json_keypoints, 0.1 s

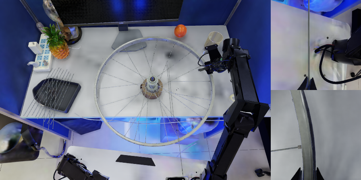R 520 -312 91, 35 16 -92, 39 -92 -1, 13. L -49 -191 108, 48 -29 -83, 13 -91 40, 1. Camera 12 -14 886, 40 7 -91, 11 -99 -2
{"right": {"points": [478.0, -330.8, 201.6, 513.6, -296.8, 90.9, 526.6, -327.4, 90.6]}, "left": {"points": [-106.2, -155.9, 207.4, -47.7, -200.5, 111.9, -50.5, -181.5, 103.6]}}

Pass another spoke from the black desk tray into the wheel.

{"right": {"points": [478.0, -330.6, 201.7, 516.1, -302.9, 90.9, 524.0, -321.3, 90.8]}, "left": {"points": [-67.1, -157.4, 215.5, -9.1, -195.2, 117.1, -11.6, -176.5, 110.4]}}
